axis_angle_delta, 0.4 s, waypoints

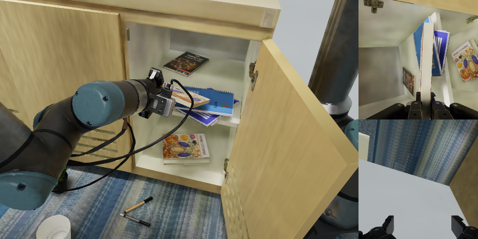R 364 -852 870, 47 -2 -88, 2 100 -1, 88. L 278 -44 615, 80 -40 -44, -35 28 -89, 13. Camera -326 -4 1006, 77 -13 -63, -11 -99 6

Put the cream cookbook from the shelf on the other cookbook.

left position: -8.6 2.8 -5.2; rotation: 0.41 0.83 -0.38 7.6; gripper: 0.1
